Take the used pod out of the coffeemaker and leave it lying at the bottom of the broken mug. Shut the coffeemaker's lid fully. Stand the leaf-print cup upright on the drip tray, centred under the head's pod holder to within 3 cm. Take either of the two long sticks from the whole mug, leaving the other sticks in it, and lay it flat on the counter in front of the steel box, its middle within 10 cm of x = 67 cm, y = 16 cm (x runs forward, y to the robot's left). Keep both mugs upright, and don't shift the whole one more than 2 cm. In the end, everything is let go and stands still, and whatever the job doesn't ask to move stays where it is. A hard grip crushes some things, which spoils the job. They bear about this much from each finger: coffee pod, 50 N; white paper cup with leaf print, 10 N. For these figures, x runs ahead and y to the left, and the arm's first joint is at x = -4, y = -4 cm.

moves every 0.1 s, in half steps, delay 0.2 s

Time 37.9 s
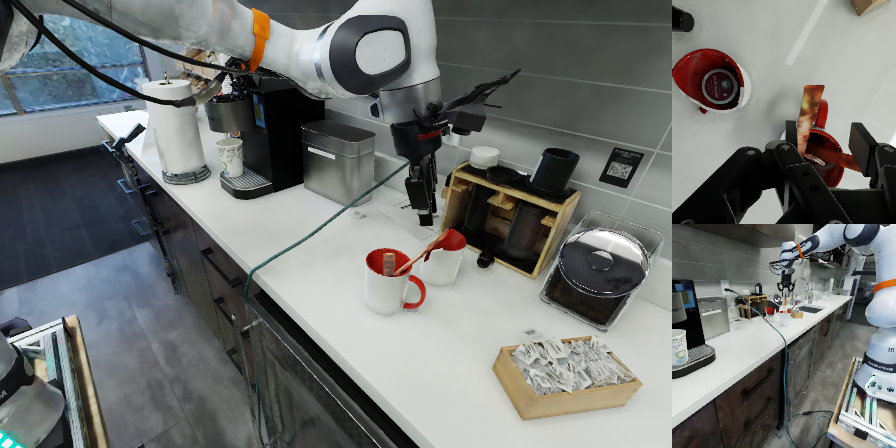C533 R546575374525596490464500407044e420499333

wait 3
R504524501
R504548501
R506568500
R508584500
R514580498
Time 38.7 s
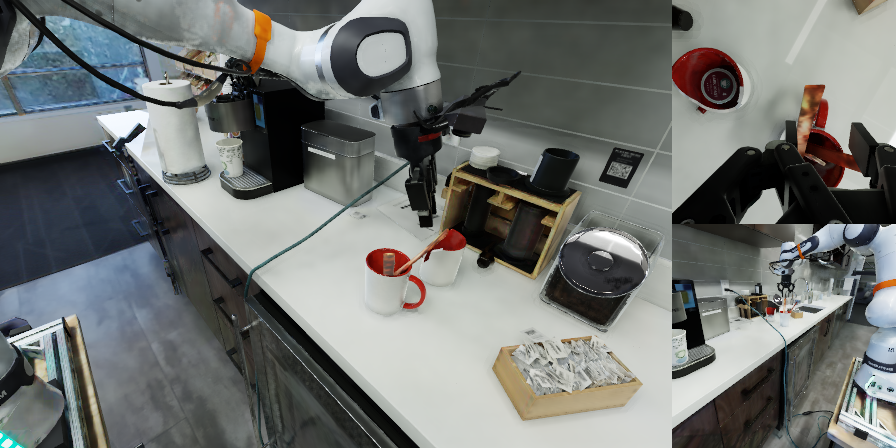C533 R546578374524597490464499407044e421500333

R515572495
R517562495
R519554494498502494500
R517534493498502494500
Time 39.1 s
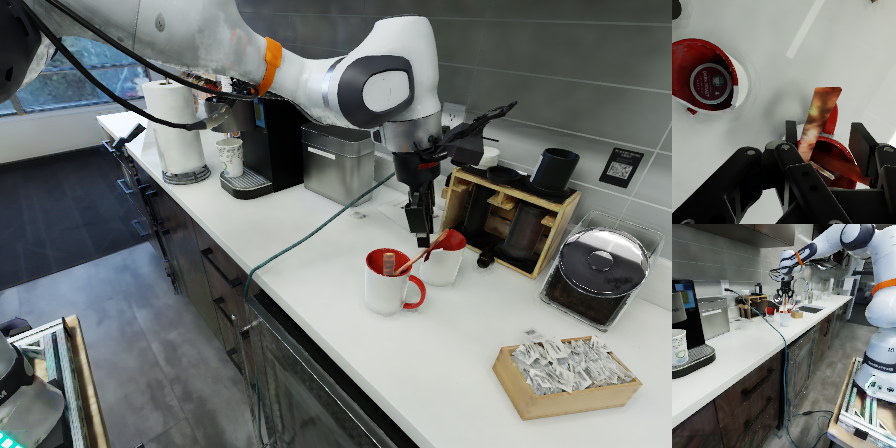C533 R546588374523597491465499406044e423502333

R515516493498502492500
R515500495498502492500
R513494496498502492500
R513490496498502492460
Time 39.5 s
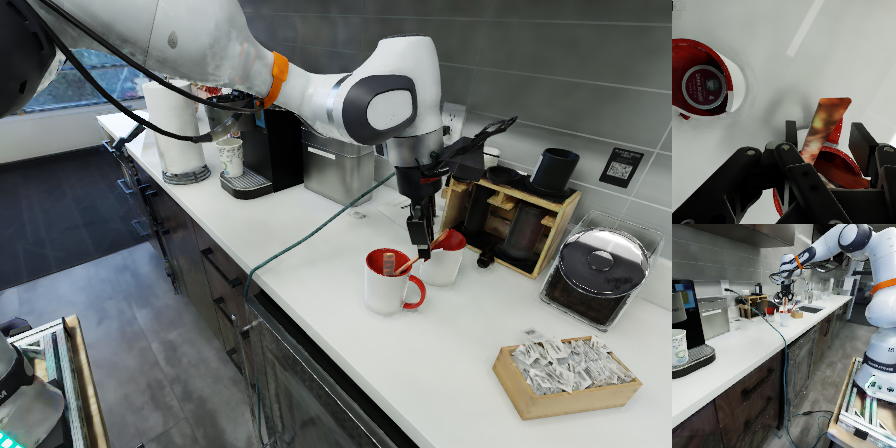C533 R547593373522597491465500406044e425503333

R515488495498502492460
R513486494498502492460
R513486494496502495470
R512486492496502495481
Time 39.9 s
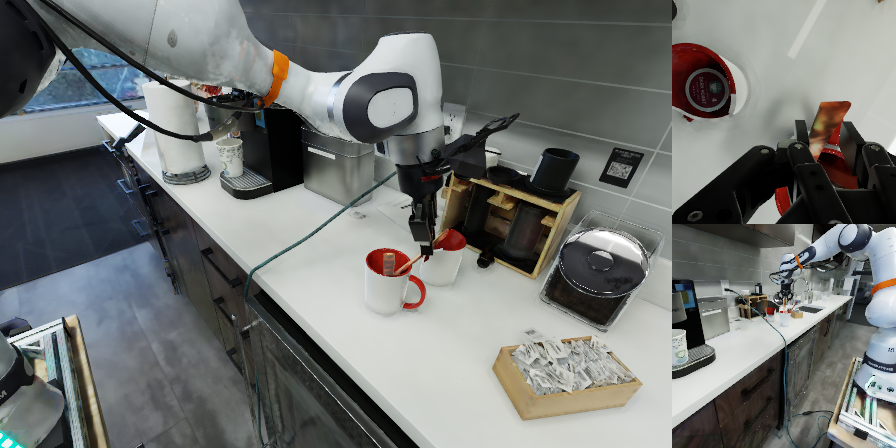C533 R548592373523597492465500406025e425503333

R510484493496502495484
R510484491497502497484
R508484491497502497484
R515464487
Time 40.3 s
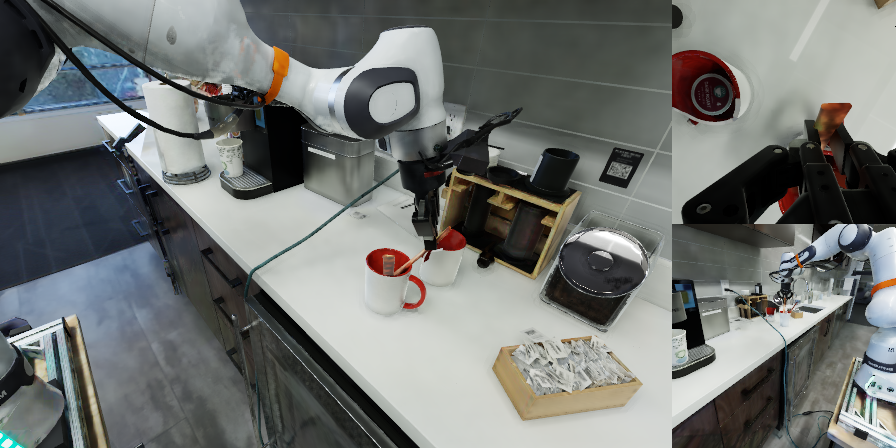C533 R549589373524597492464501407016e425503333

R520442485
R528418483
R533406483
R536400487
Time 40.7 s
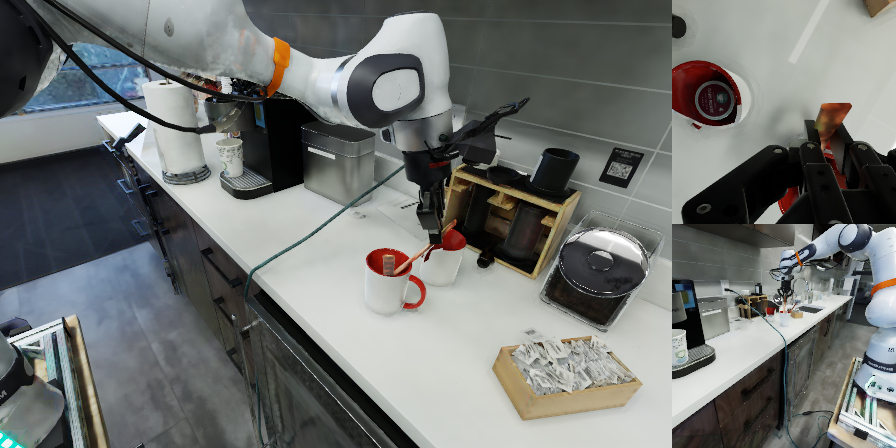C533 R551583372525597491464500407016e425503333

R538402488
R536412495
R535424499
R529458506
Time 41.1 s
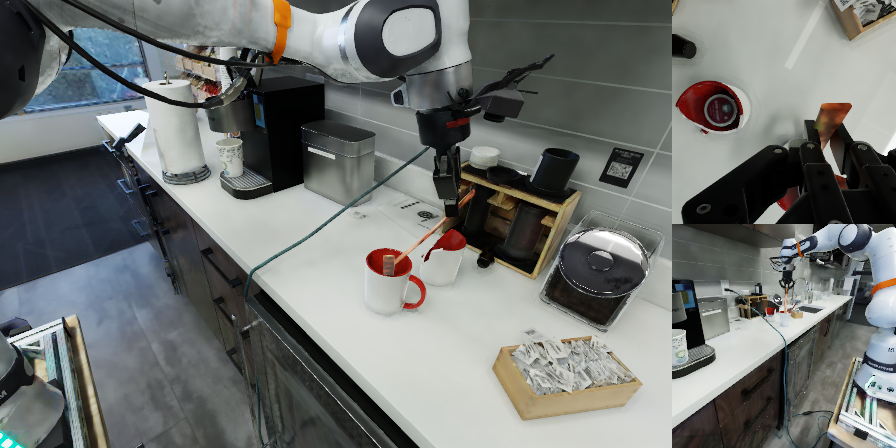C533 R555566368525596490463500407016e426504333

R524484511
R520504510
R516512510
R513510508
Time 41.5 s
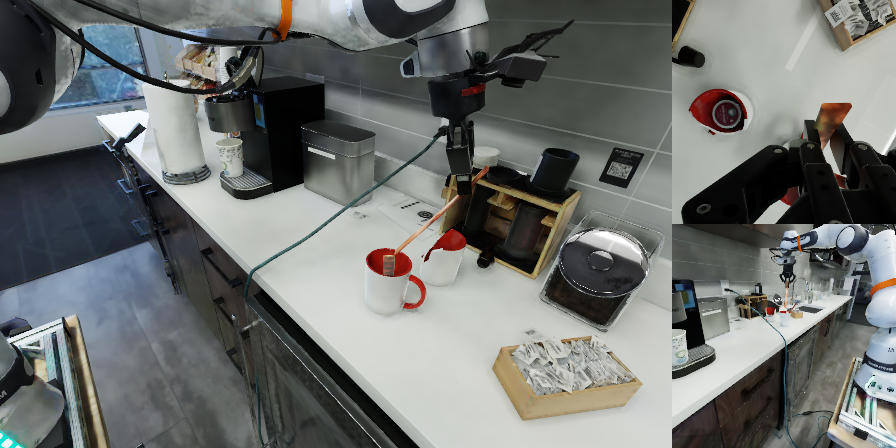C533 R557559368525596490464500407016e428506334

R511506507
R510504505
R507502502
R504500499
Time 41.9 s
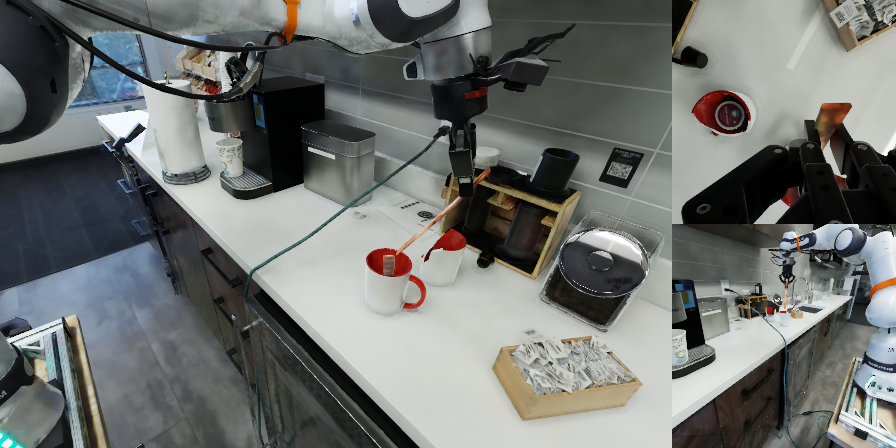C533 R558560369525596491464500407016e429508334

hold
R501498496
R499498496
hold
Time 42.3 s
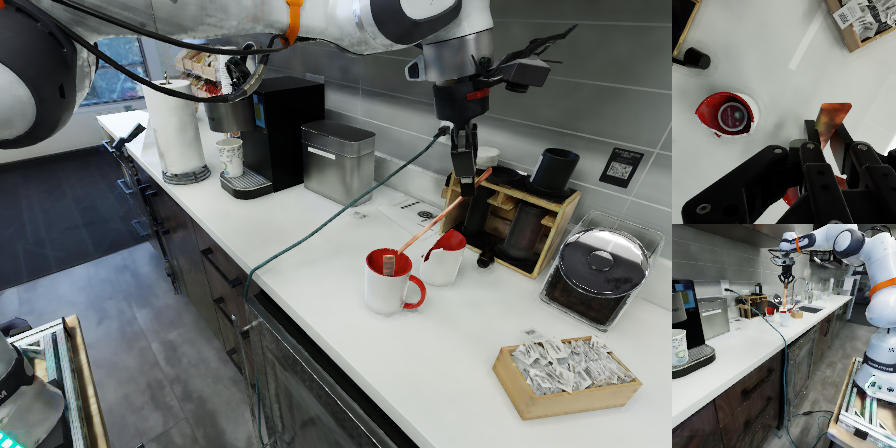C533 R559560370525596491464501407016e430508335

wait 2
R474500510503506503490
R451498524508514506490
R426500538513520508490
R406500546516526512490
R394504550519528513490
R388508552519528513490
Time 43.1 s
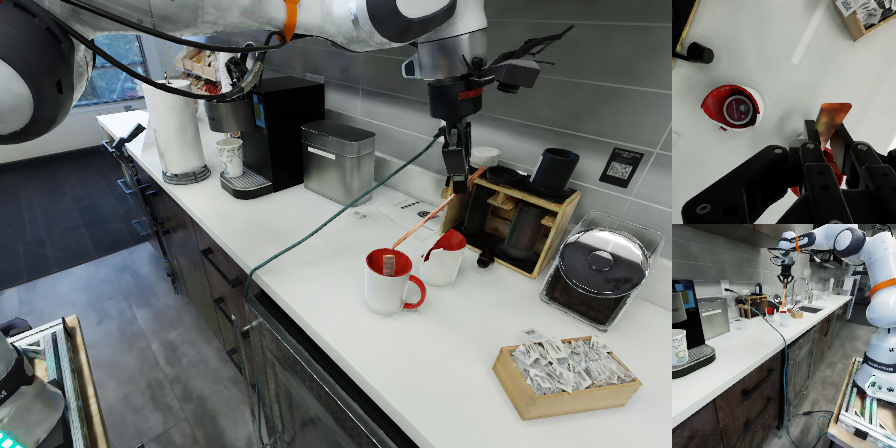C533 R554561374522597494458503409016e428506335

R390516551519530513490
R393522553519530513490
R399528553518530511490
R406534555519530509490
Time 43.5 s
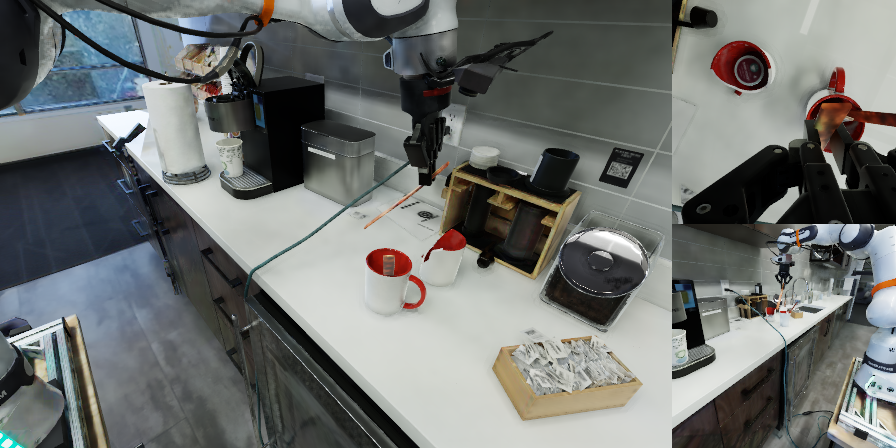C533 R541562383514599500447507416016e422501335

R411538557519530509490
R413540557519530509490
R414540559519530509490
R416540558519532509490
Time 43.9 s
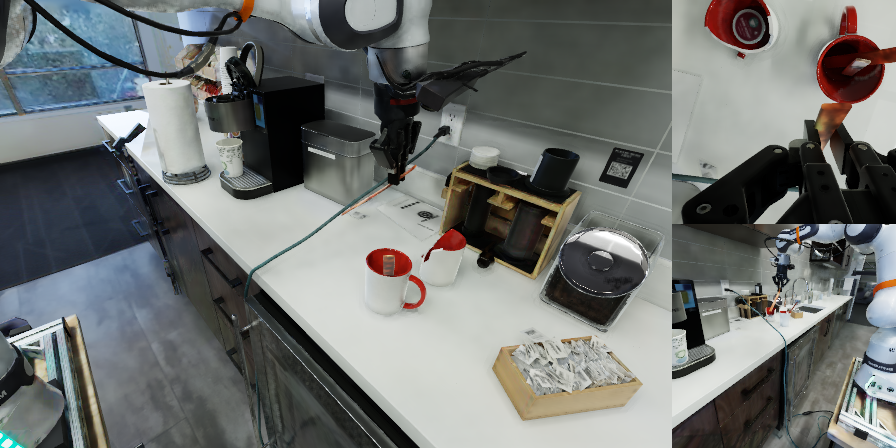C533 R530566392508599507436511424016e417497335

R416538558519532509490
R415538556519532509490
R417538555518532509490
R416538554518532509490
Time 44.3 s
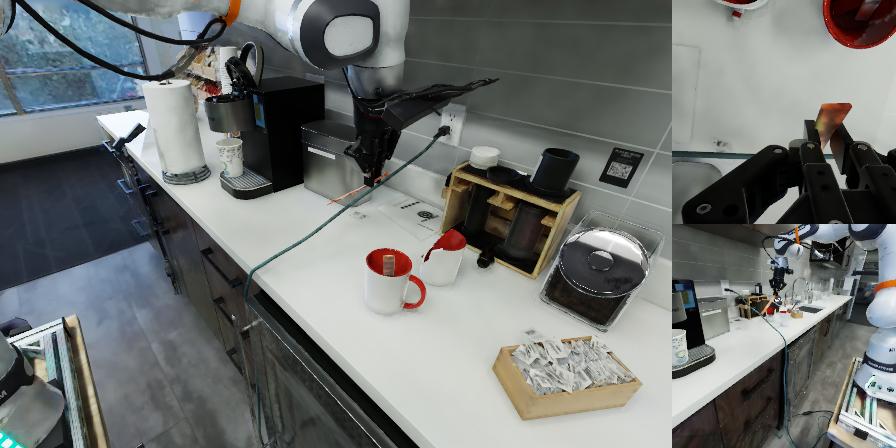C533 R520572403504599516426513434016e413495335

R419538555518532509490
R418538553519532509490
R418538553518532509490
R418538551518534509490
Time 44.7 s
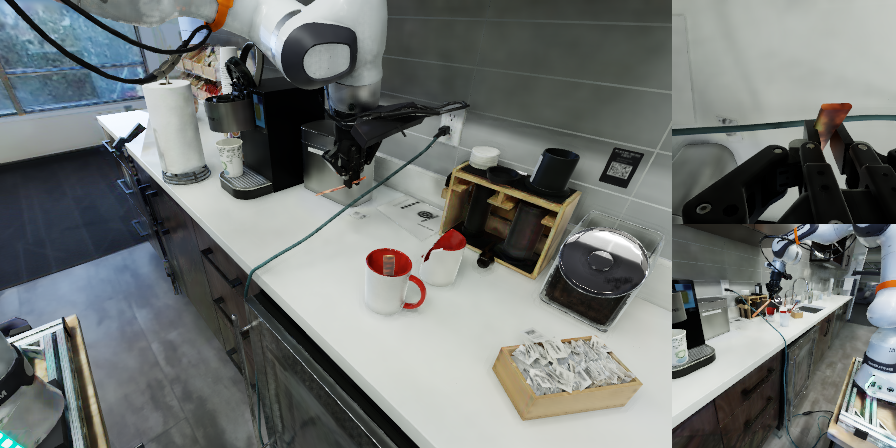C533 R510578413500597524418514445016e409493336

R419536550517534507490
R419536549517534507490
R421536548517532507490
R420538546516532510490
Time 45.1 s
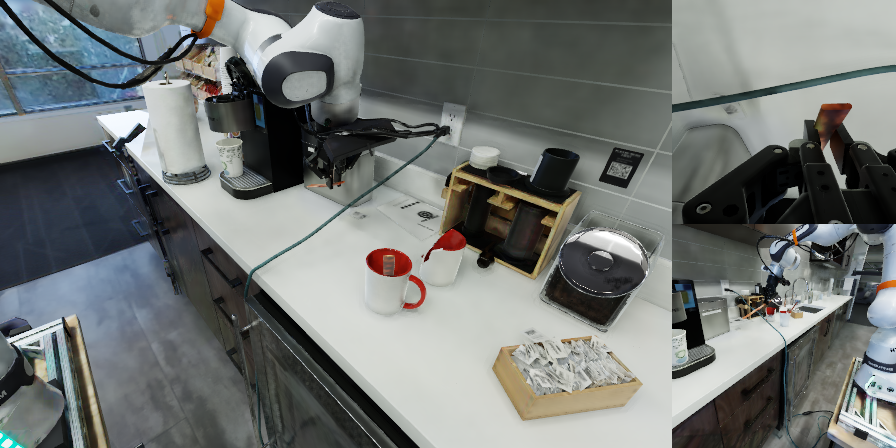C533 R501583423498594533411513457016e406491337

R421538544516532510490
R423538543515534508490
R426540544515534508490
R426540544515532508490
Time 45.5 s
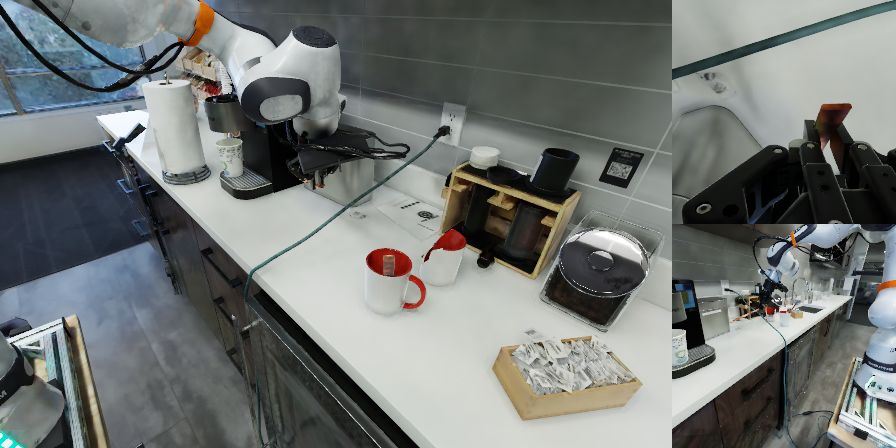C533 R491589434497591542405511469016e403490338

R430544543513532508490
R435546541513532508490
R444552543513532508490
R451560545513530508490
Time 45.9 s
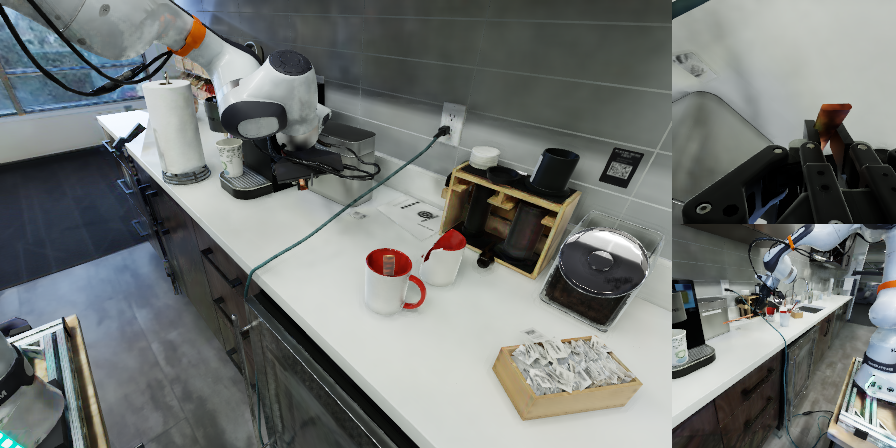C533 R481594443498587550402507482016e402490341

R458568547511528509490
R463572549511528509490
R469576549511528509490
R471580549511526507490
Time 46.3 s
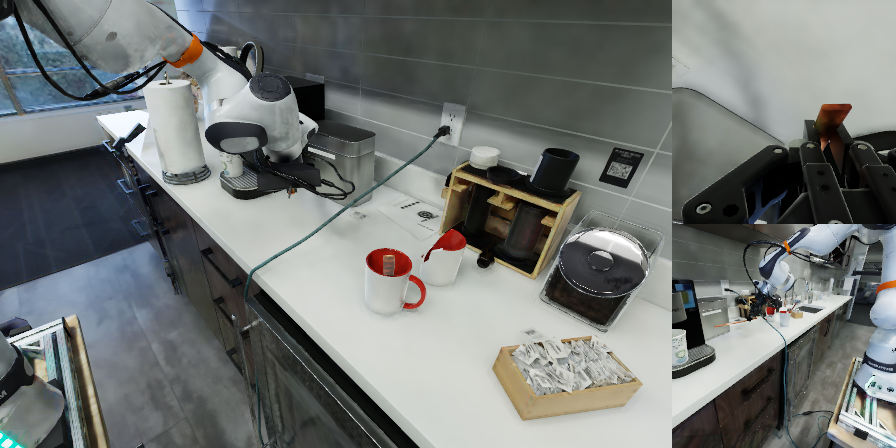C533 R474602453499583556400504494016e404492344

R479584534508520506490
R489580518505514503490
R500568506502510499490
R509556501502508499490
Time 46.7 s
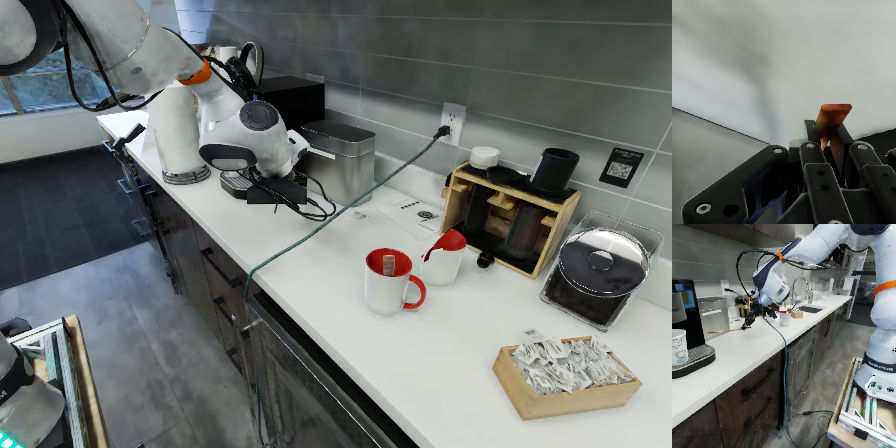C533 R469612459501580559400499502016e410496348

R510544499501506497490
R508536500
R508528498
R507520496
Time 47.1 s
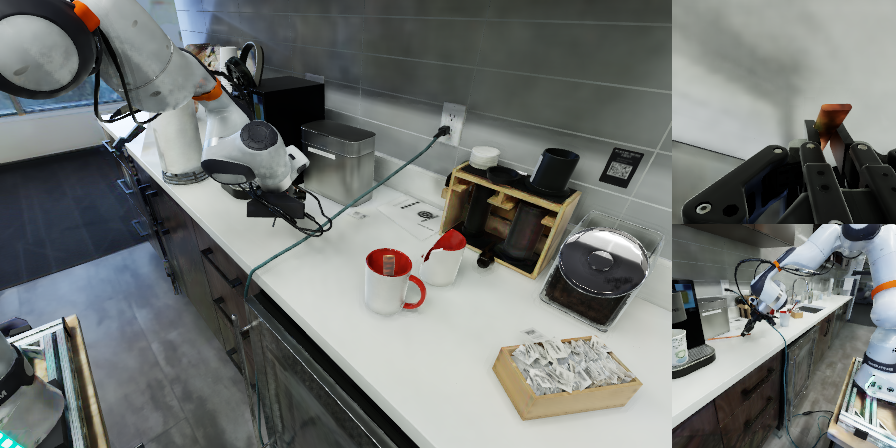C533 R469620460501580559400498505016e415501350

R506518494
R506518492
R506520492
R506522492
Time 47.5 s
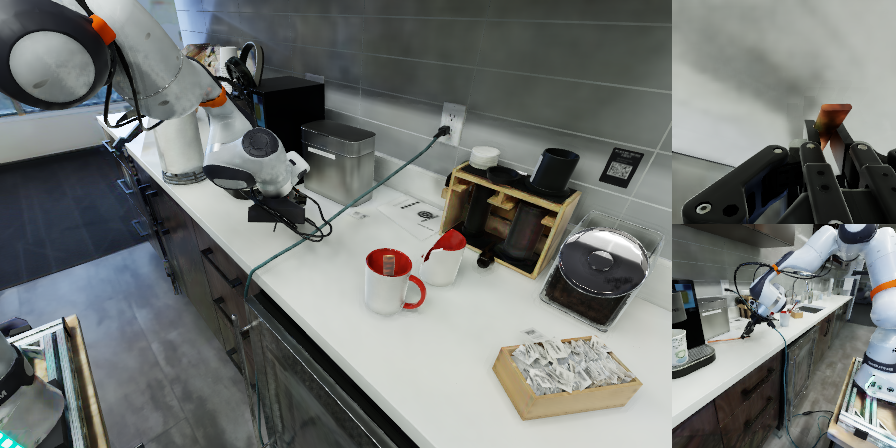C533 R469624461502580560400498505016e418503351

R506516492
R506510492
R506506492501504497520
R503504491501504497520
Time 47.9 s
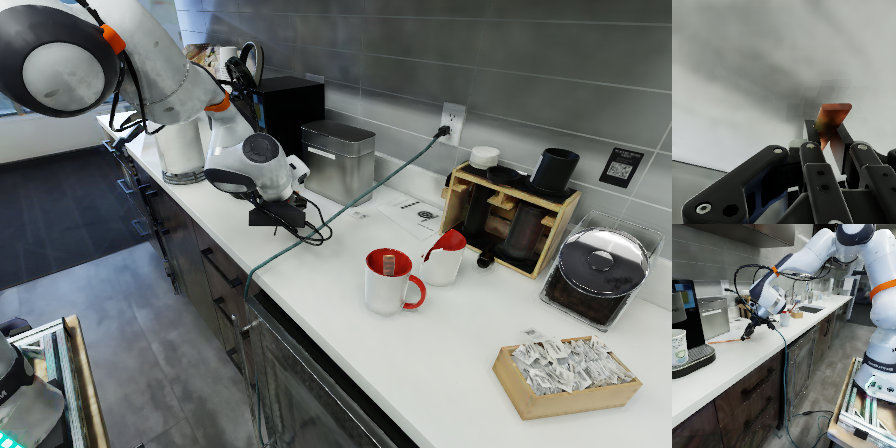C533 R469626461502580560400498505016e420505351

R503504491501504497520
R501504491499502498510
R500504492
R498502492
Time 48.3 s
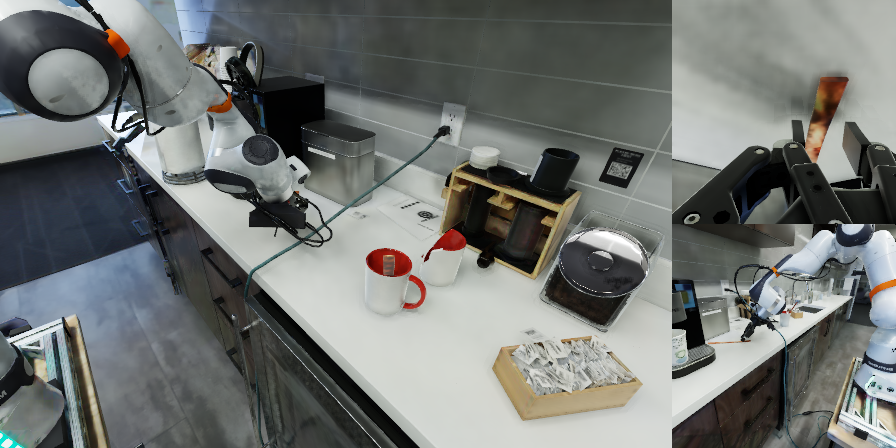C533 R470627461503580561400499506036e421506351

R496500493
R496500495
R496498495
R496498495
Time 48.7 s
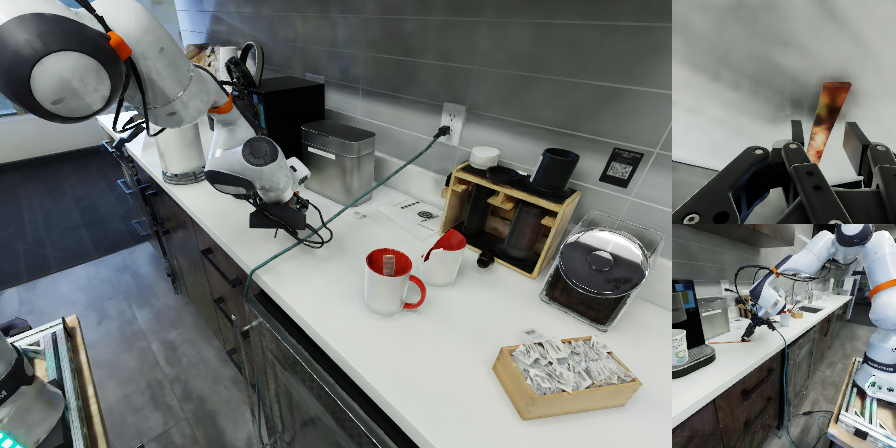C533 R470627460503580560400499506036e421506350

R499496496
R499496496
R499496498
R499496498
R499496498
R499496498
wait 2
